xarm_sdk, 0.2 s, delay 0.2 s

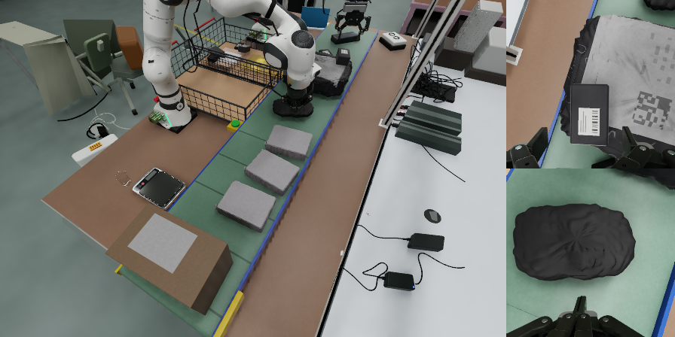R 607 -336 216, 0 31 -95, 89 43 14, 0. L 654 107 344, 7 -16 -98, -93 -36 0, 84. Camera 879 -1129 872, -32 51 -80, 85 52 -1
right.set_servo_cartesian([606.8, -336.2, 216.2, 171.9, -16.0, 118.0])
right.set_gripper_position(0)
left.set_servo_cartesian([654.3, 106.7, 343.5, -179.9, -10.0, -68.7])
left.set_gripper_position(798)

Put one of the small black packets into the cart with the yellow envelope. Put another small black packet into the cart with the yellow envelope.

right.set_servo_cartesian([607.0, -336.0, 216.4, 171.9, -16.0, 118.0])
left.set_servo_cartesian([656.6, 97.3, 296.6, -179.9, -10.0, -70.3])
left.set_gripper_position(792)
